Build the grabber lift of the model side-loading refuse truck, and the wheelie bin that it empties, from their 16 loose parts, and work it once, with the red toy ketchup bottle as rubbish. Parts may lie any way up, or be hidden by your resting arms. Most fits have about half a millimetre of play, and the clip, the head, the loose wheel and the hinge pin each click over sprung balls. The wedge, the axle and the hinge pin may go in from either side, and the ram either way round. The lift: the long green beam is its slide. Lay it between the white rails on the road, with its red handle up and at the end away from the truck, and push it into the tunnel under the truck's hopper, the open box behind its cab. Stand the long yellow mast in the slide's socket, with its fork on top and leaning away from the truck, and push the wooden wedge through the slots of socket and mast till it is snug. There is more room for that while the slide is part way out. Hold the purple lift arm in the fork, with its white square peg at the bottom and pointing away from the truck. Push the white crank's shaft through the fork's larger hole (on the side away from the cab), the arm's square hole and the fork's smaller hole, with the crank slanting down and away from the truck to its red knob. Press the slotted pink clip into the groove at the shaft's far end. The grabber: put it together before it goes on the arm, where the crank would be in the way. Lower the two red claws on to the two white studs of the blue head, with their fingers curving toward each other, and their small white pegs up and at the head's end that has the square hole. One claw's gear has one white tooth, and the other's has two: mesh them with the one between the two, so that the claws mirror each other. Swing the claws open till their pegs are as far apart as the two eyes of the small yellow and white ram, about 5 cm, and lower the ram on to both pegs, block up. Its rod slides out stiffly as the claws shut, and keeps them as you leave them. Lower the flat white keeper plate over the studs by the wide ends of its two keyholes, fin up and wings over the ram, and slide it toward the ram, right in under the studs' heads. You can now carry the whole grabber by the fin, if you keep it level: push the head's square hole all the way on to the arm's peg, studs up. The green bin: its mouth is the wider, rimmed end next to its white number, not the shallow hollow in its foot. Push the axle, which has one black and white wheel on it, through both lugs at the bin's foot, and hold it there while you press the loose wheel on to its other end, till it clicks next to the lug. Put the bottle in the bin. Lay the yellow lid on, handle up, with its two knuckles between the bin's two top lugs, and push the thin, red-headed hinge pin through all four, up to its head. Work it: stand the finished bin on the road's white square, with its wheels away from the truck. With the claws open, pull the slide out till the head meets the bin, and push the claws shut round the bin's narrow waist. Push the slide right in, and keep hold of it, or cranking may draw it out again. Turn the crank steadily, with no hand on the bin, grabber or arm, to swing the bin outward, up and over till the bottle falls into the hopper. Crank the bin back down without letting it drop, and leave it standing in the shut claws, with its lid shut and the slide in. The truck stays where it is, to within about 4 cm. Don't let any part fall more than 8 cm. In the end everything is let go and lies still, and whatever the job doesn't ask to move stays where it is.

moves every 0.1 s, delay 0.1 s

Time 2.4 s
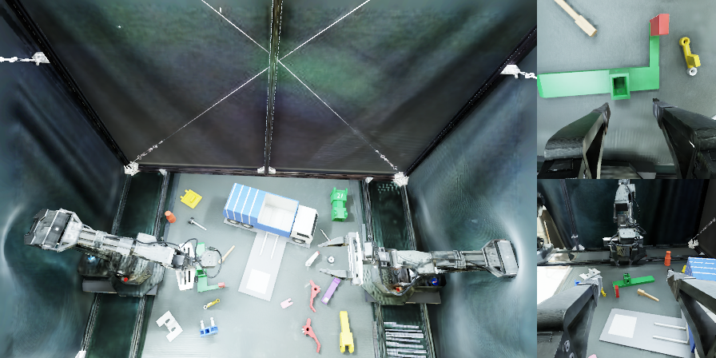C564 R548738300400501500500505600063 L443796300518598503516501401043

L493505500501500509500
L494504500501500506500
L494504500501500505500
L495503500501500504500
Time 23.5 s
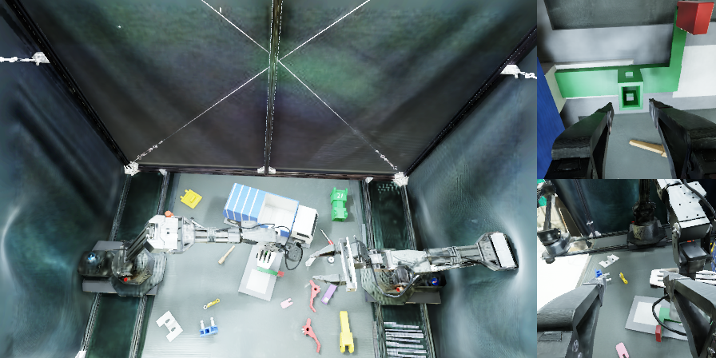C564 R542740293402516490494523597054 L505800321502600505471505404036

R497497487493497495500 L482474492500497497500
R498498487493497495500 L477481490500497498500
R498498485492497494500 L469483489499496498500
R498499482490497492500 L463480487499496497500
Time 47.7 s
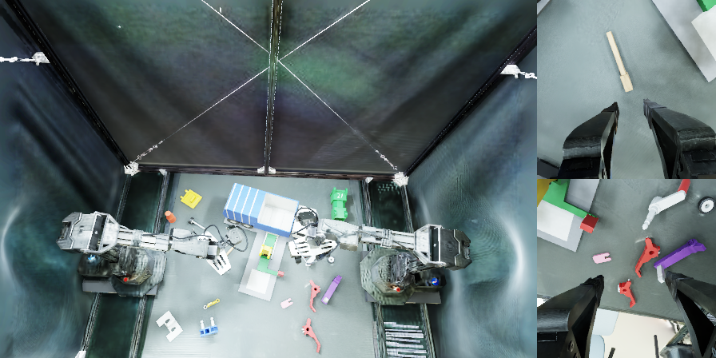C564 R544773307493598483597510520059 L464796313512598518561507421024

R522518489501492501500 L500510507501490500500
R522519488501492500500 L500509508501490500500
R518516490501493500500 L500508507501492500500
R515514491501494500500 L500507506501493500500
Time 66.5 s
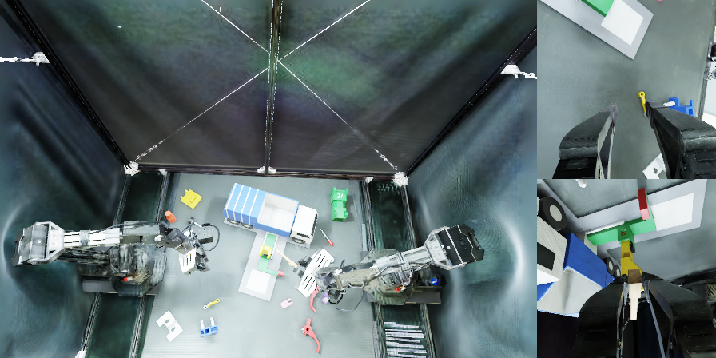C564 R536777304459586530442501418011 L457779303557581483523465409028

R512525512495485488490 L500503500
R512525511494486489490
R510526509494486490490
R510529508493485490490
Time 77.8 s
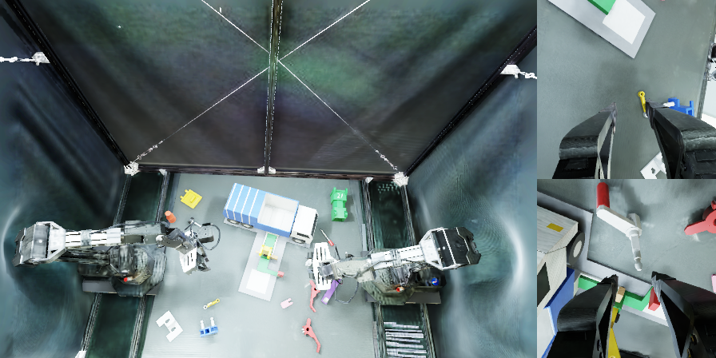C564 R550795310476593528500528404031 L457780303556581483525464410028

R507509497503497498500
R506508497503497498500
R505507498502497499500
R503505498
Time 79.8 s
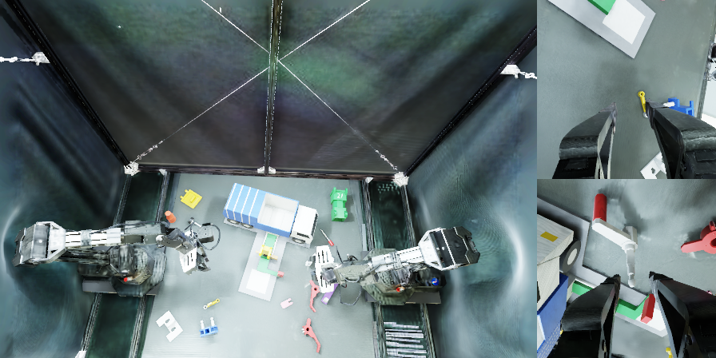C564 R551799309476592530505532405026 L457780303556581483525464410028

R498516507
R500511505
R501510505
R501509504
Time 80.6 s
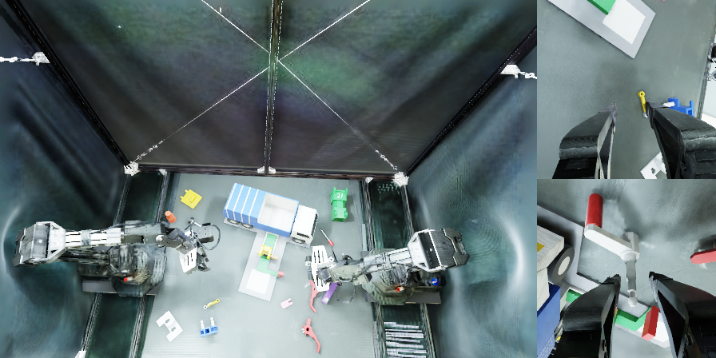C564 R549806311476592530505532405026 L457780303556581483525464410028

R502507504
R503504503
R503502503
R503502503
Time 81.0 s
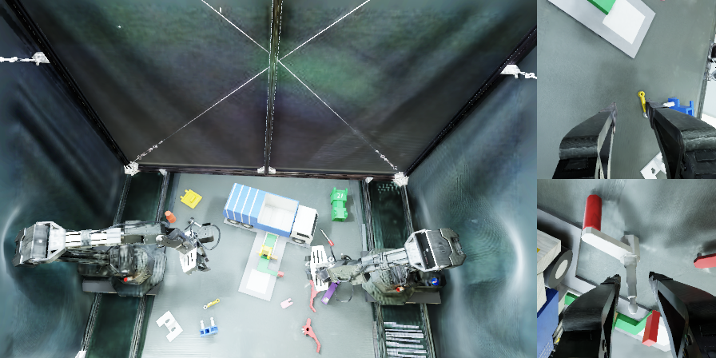C564 R549808312476592530505532405026 L457780303556581483525464410028

R503501503
R502501502
hold
hold
hold
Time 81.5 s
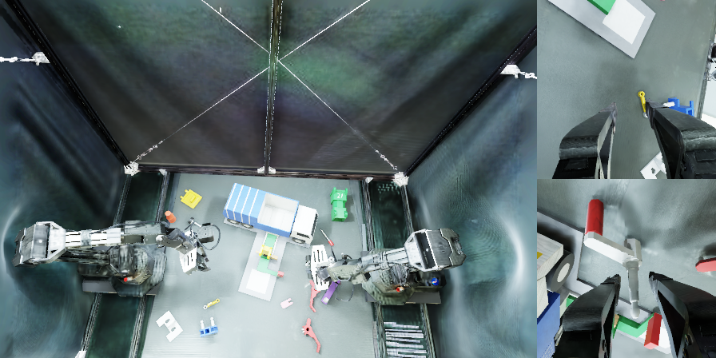C564 R550808312477593530504532405026 L457780303556581483525464410028

hold
R500500500499500500475
R500500500499500500475
R500500500500500500488
R500499500500500500493
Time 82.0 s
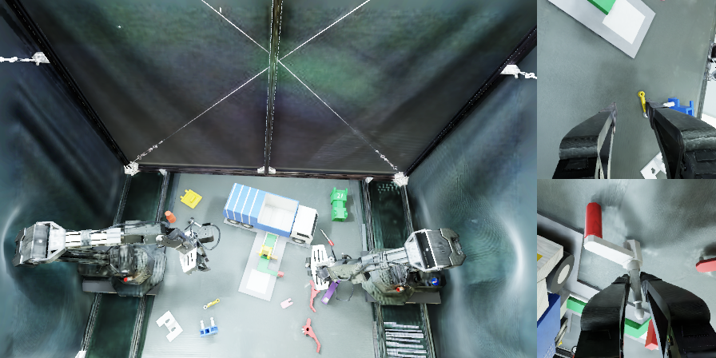C564 R550808312477593529504531405008 L457780303556581483525464410028

R500500500500500500493
R500500500500500500493
R500500499
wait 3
R500494500 L500499500500500500508
R500489500 L500499500500500500508
R499480500
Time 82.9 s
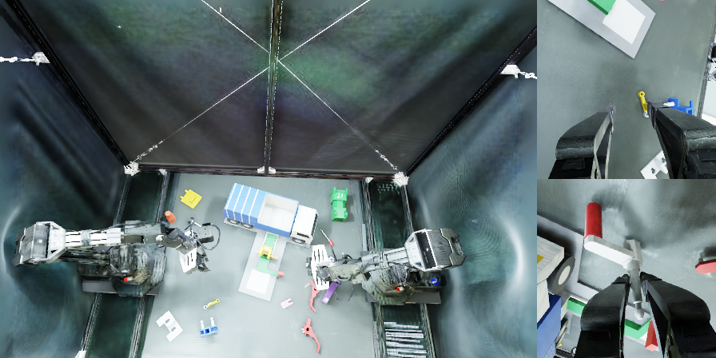C564 R551807313478593530504531405008 L457780303556581483525464410035

R496473499
R493467499496505508493 L500494501502501497500
R491464497492509514493 L501490500504503494500
R490466497489511518493 L502488500509507490500
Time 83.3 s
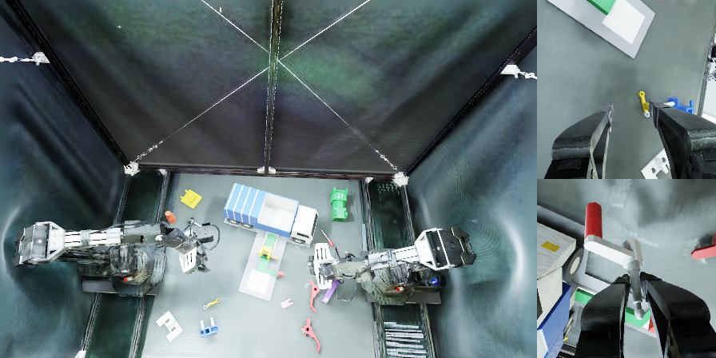C564 R551799312474593527498528404008 L457779303558580483523465409036

R492472497489512518493 L502488500513510487500
R494477497489513517493 L501491499515511486500
R494478497489513517493 L501492499516511487500
R492479496489512517493 L501492498516511487500
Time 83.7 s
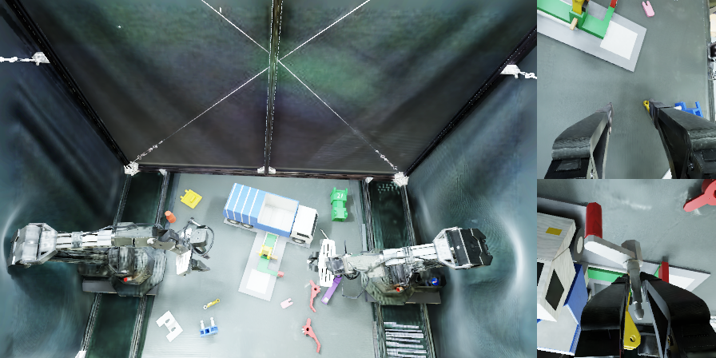C564 R549791311458588521479513403008 L459774304569572488506478403036

R492479496489512517493 L501493498516511488500
R492480495489512517493 L502493499516511488500
R491480495489512517493 L503493498516511488500
R490480494490511517493 L503493498516511488500
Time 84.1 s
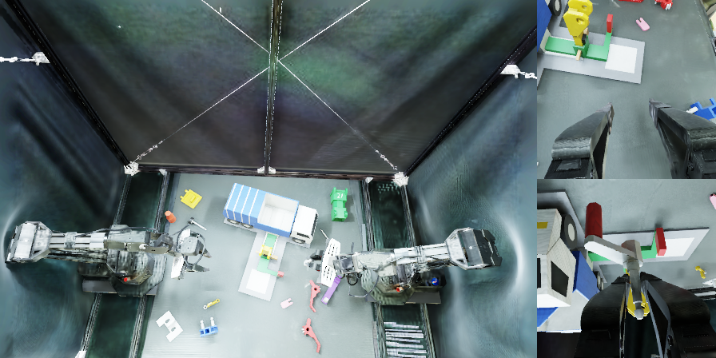C564 R546784309444581518462494408008 L460770303578562491490498400036

R490480492490510517493 L503493498517511488500
R490483491491509515493 L504494498517510489500
R490484492492508514493 L505493497517510489500
R491485492493507513493 L505494496517510489500
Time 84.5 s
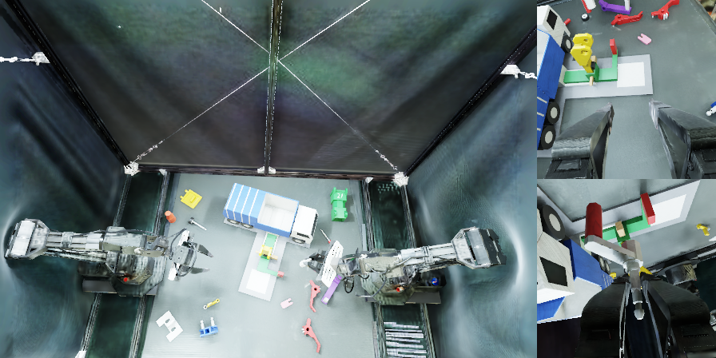C564 R543779307432571519451475417008 L463766303586551492478522405036

R491486492494506512493 L505493497518510489500
R491487491495505511493 L506494497518509490500
R491487492495505511493 L506494497518509490500
R492488492495505511493 L507494495519509490500
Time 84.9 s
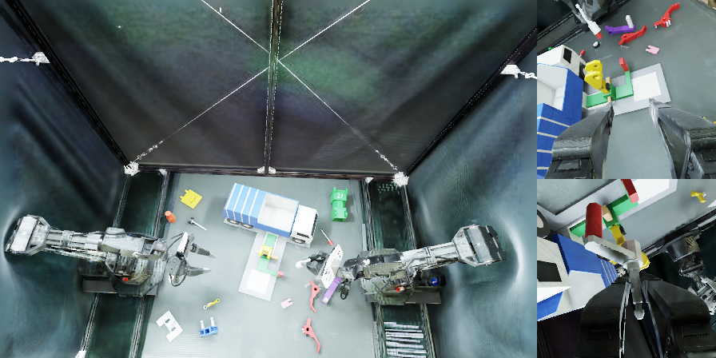C564 R541775305425562521447461425008 L465762302591540491472546416036

R492488492495505510493 L508494496518509490500
R491488492496505510493 L508495495519509490500
R491489492495505510493 L509497496519508491500
R491490491495506511493 L509498495519507492500
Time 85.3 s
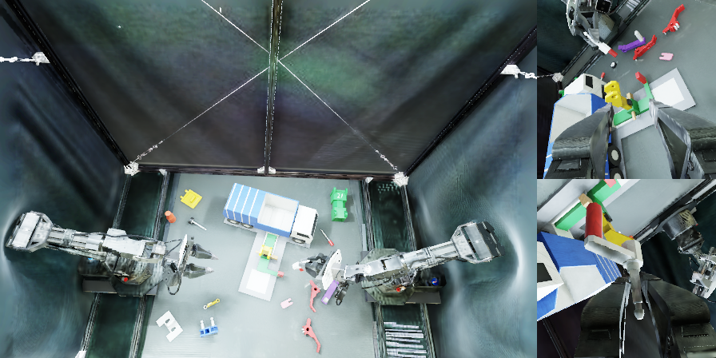C564 R538771303419553524446449433008 L469757301595529490472568433036

R490490491494506511493 L509498495519507492500
R489489489494507512493 L509498494519507491500
R488488490493509513493 L510498494519506491500
R486486488492510515493 L510498494520506492500
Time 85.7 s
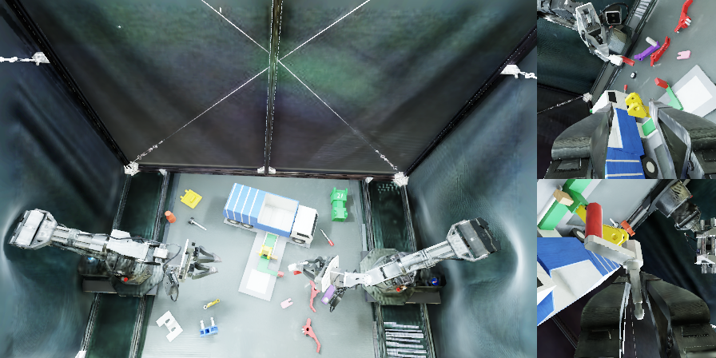C564 R535768301415543530448435444008 L472754299597520487476586455036

R484483488492510517493 L511498494519505492500
R483480486491510518493 L511500494519505493500
R482480486491511518493 L512499494518505492500
R482480485490511518493 L512500494519505492500
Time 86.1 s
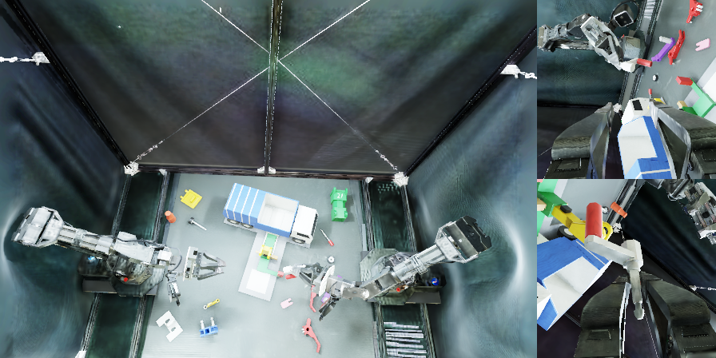C564 R530765298413530538455420459008 L477752297598514484483597480036

R482481485490511518493 L512500494520505492500
R482483485490511518493 L512500493520505492500
R482483484490512519493 L513500493520505492500
R482485484489512519493 L514501493520505491500
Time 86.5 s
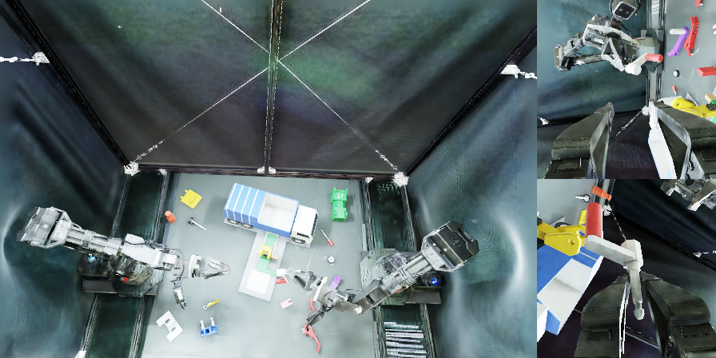C564 R524761294414517549468409475008 L481752295598509481493599508036

R482486484489511519493 L515500494520504491500
R482489484489511518493 L515500495519504491500
R482490484489512518493 L515502496519503491500
R483495484488512519493 L514504497519503491500
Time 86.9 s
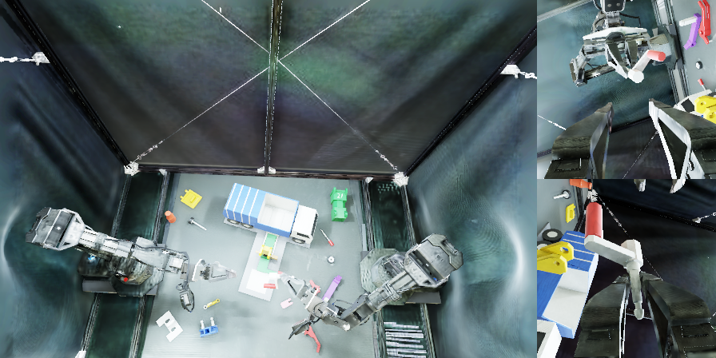C564 R518759289420506560485402489008 L486753291597504476505594534036

R484498485488512519493 L514505497519503491500
R487506487490510516493 L512505498518503492500
R490510489492507513493 L510506499515502493500
R493511491494505510493 L507505500512501494500
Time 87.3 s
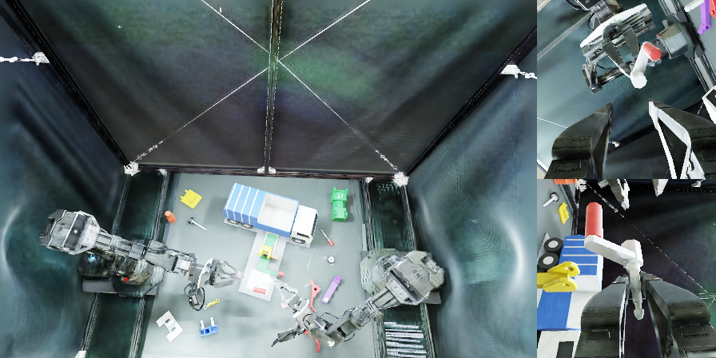C564 R513763286429499570502400501008 L490755289596500472516581556036

R495505492495503508493 L505503500507501496500
R496499494497501506493 L505504501505501497500
R498495495498500504493 L505505502505500498500
R498493495498499504493 L505505502505500498500
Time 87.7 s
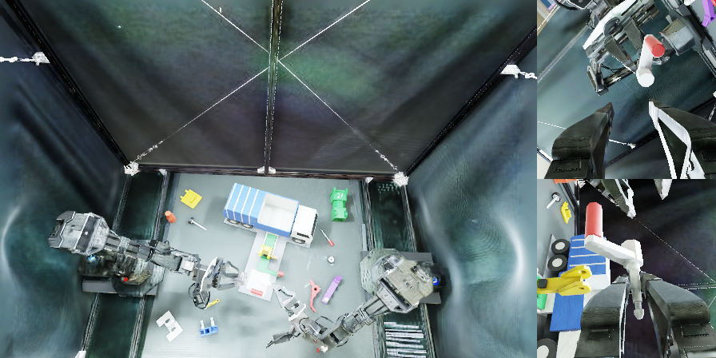C564 R513765285431498572505400502008 L492758288596500470519575563036

R498493495498499504493 L505505500504501498500
R498493495498499504493 L505505501504500498500
R498493495498499504493 L505505501504500498500
R498494496498499503493 L504503502503500499500
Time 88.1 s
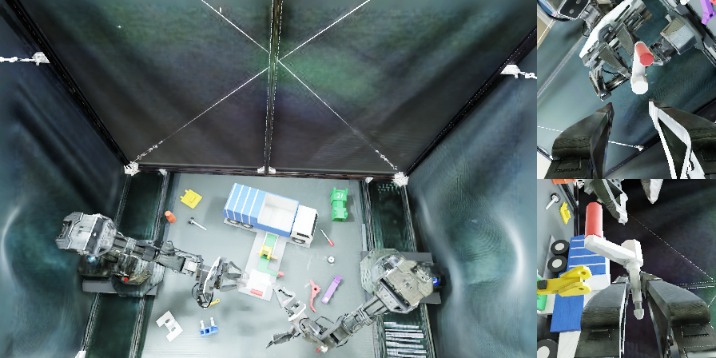C564 R512765285431497572507400503008 L494760288595500469521571567036

R498496497 L502501502
R499498499 L500499503
L500499503
L500498503
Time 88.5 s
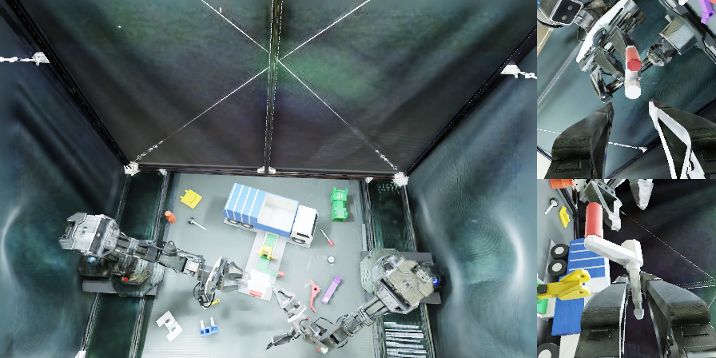C564 R512764284430497572509400504008 L494760287595501469522570568036

L500498502
L500498502
L500498502
hold
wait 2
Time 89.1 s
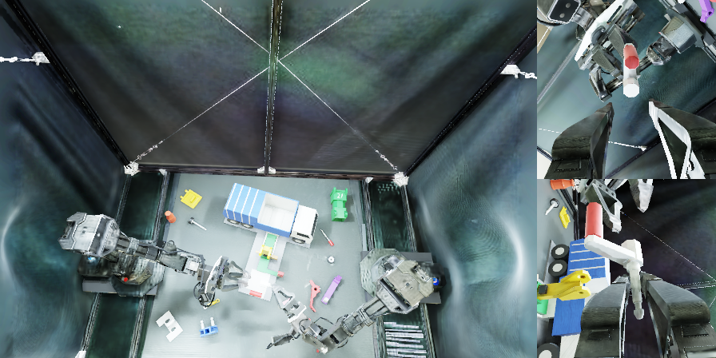C564 R512764284430497572509400504008 L494760288595500469521570568036

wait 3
L504499501
L509499502501501500500
L508500503
L505503502
L509504499
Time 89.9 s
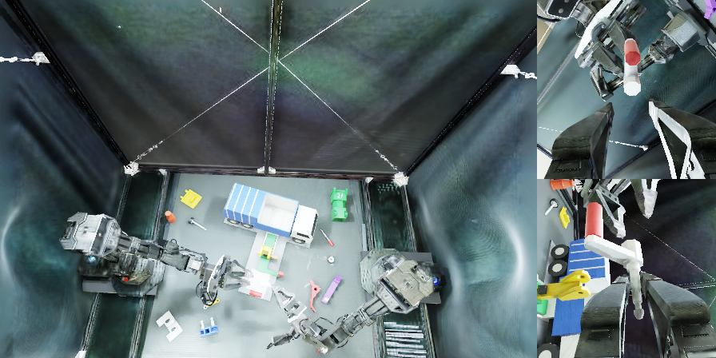C564 R512764284430497572509400504008 L496759289595499469523570568036

L514505496
L516504495
L511504496
L509504495
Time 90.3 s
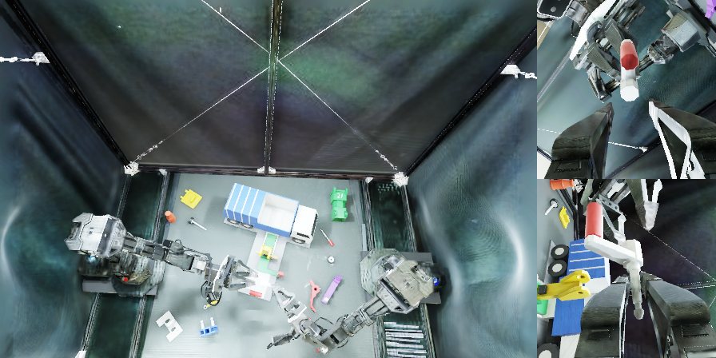C564 R512764284430497572509400504008 L501759289595500469522570568036

L508504495
L509504495
L509503494
L509504494
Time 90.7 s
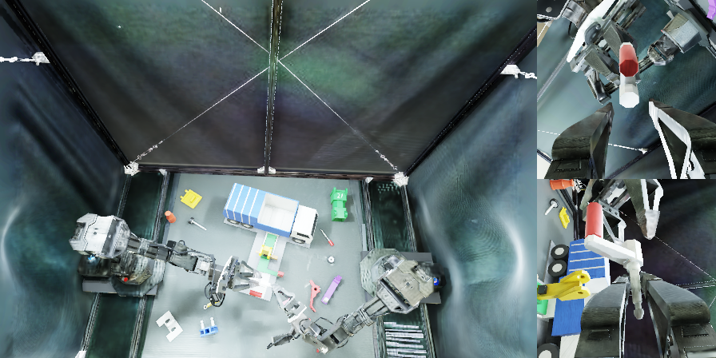C564 R512764284430497572509400504008 L504759288595500470522570568036

L508503494
L506503495
L503503496
L501503497
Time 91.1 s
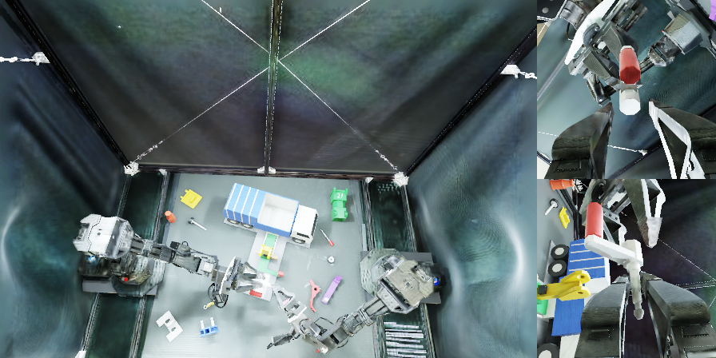C564 R512764284430497572509400504008 L506759287595500470522570568036

L501503497
L501503497
L500503497
L500502497
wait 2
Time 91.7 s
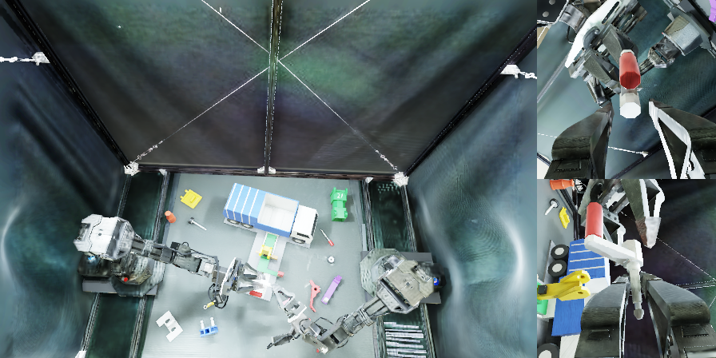C564 R512764284430497572509400504008 L506760287595500469522570568036

hold
hold
L500500500500501500464
L500500500500500500464
L500500500500500500479
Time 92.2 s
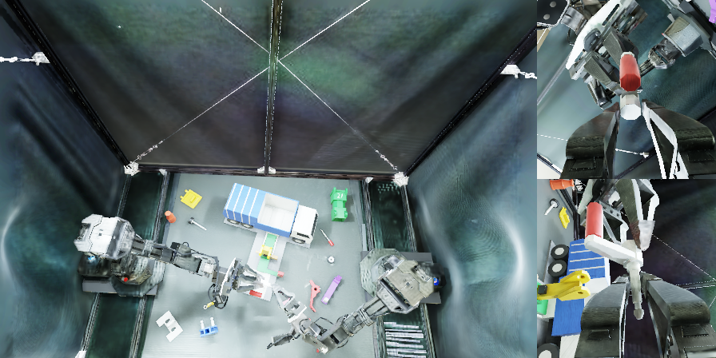C564 R512764284430497572509400504008 L506760286595501468522570568020

L500500501500500500481
L500500501499500500481
L500500501499500500481
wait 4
R500499499500500500522
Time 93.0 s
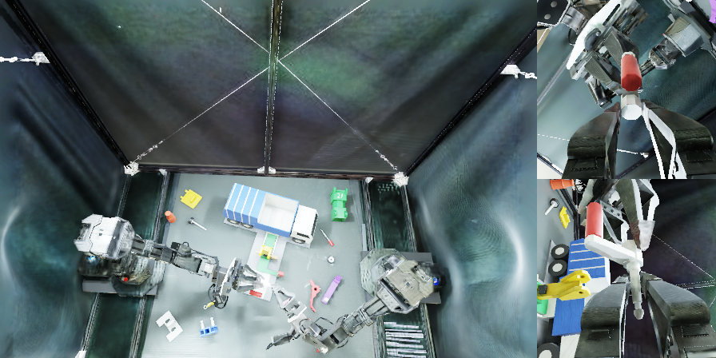C564 R512764284430497572509400504011 L506760286595500468522570568020

R500499500501500500522
R500500499501500500516
hold
hold
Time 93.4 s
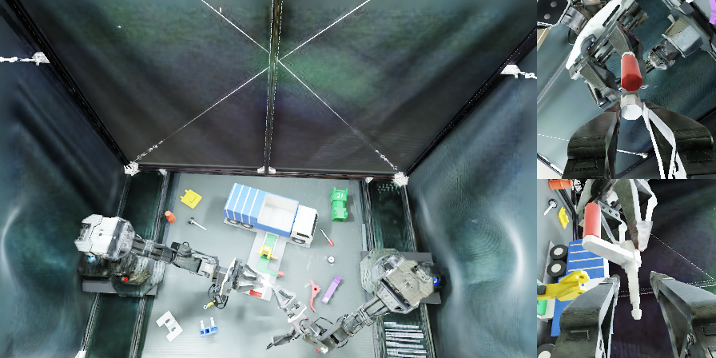C564 R512763284430496572509401504029 L506760286595500468522570567020

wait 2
R505502495
R510503491499500499500 L500499500
R518503481
R524503476
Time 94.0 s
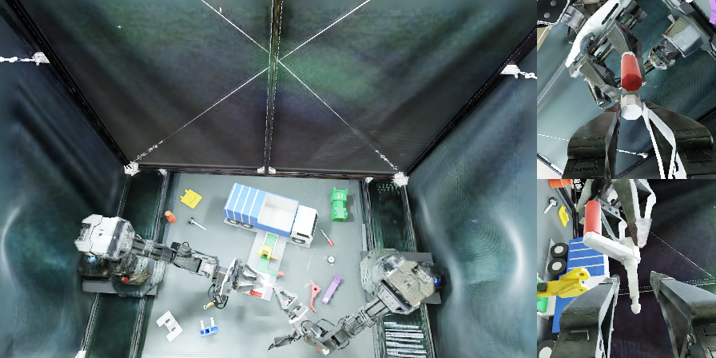C564 R514764282431497572509401505029 L506760286595500468522570568020

R532506482495501498500
R539511492490502496500
R533510500490503496500
R530512509489503496500
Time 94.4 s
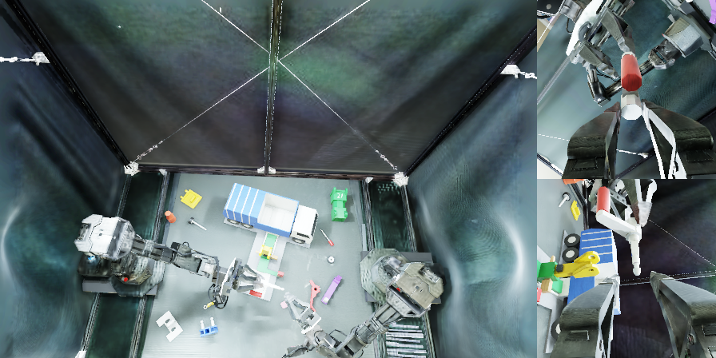C564 R526766277432506573506401514029 L506760286595500468522570568020

R531516519487504495500
R527515519489503496500
R526516520488503495500 L496496504501500499490
R528518523487503494500 L493492508500500497490
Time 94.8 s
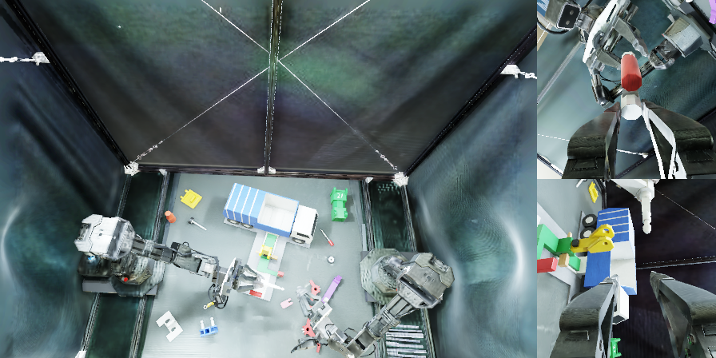C564 R534769282436518575503404526029 L506760286595500468522570568020

R524516521488503495500 L492490509500500496490
R523516522489503495500 L484496518499500497490
R523516525488503495500 L477501526498500497490
R522517526488504495500 L475504529498500498490
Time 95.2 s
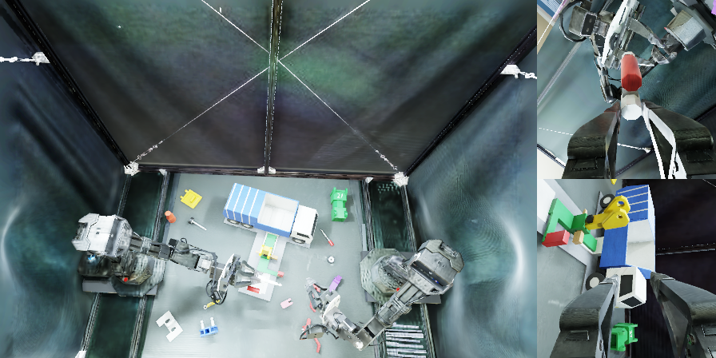C564 R543773289440533573500409541029 L502759292595497468525569568020

R522518528489504495500 L474508529497500499490
R523519529490503495500 L473512528496501500490
R522519528491503495500 L475513527496500500490
R515514518494502496500 L476517527494500502490
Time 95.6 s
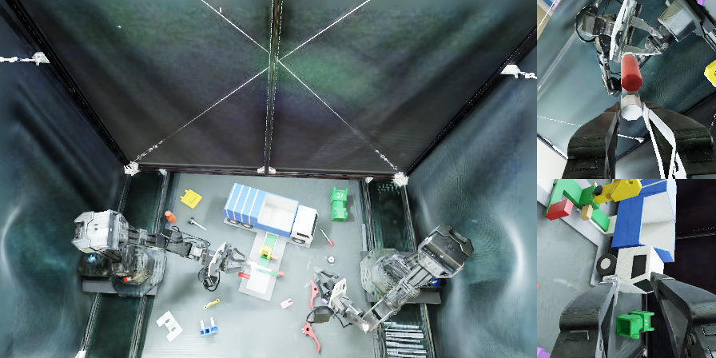C564 R550777298444545569498415553029 L494761303595494469526571566020

R508509509498501497500 L476523526491500504490
R504507504 L477524526491500504490
R503506503 L479526524489501504490
R503506502 L481527521488501505490
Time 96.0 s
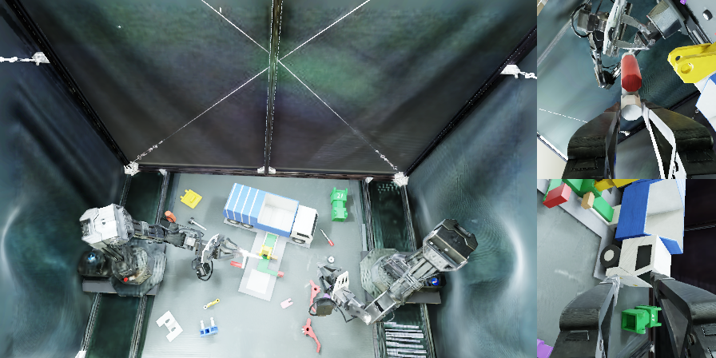C564 R551778300445548569498417556029 L487768313595493470524577559020

R502506502 L484525518488501505490
R501505501 L487519511490501504490
R501504501 L492519505491502504490
R501503502 L495519502492502504490
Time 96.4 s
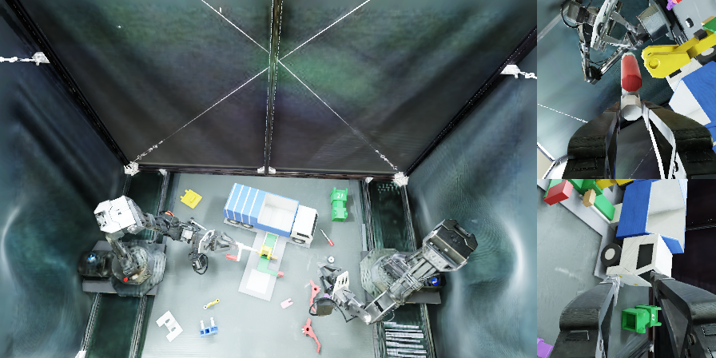C564 R552779300445548569497417555029 L484774319595494470521584550020

R501502501 L497517502493502503490
L499513502494502502490
L499510502495501502490
L499509501495501502490
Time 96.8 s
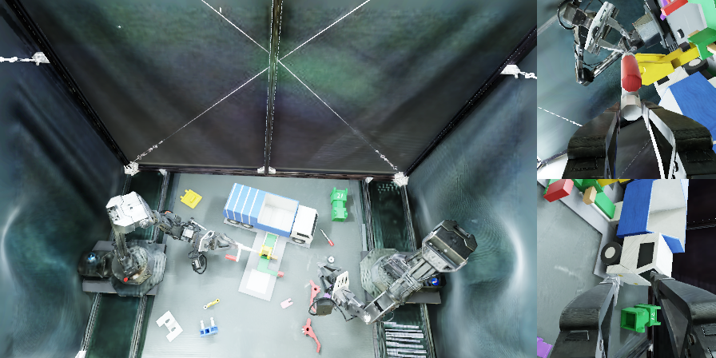C564 R552779301446548569496417555029 L484779320595495469520587545020

L499510501495502502490
L499510502495502501490
L498508502496501501490
L498505500497501501490
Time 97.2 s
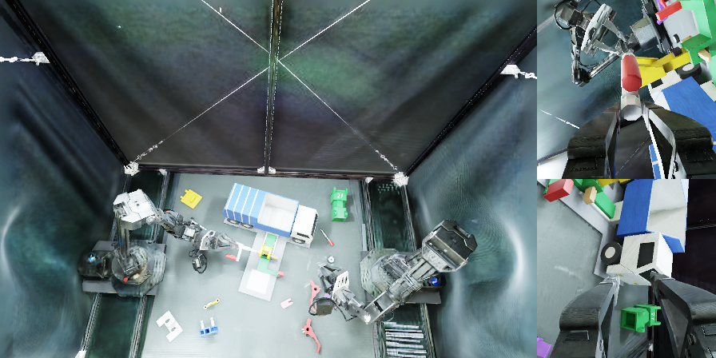C564 R552779301446548569496417555029 L484782322595495468519589542020

L498502499
L498502498
L498502498
L498502499
